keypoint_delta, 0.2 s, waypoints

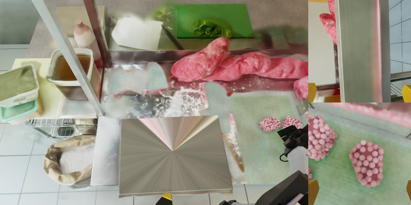R 558 766 193, 59 78 22, 35 0 -94, 94. L 42 812 0, 36 27 89, -5 96 -28, 93. Camera 851, -1 89 45, 100 1 0

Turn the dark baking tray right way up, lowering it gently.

R501499500498502500499501500 L514507529512503494501495500
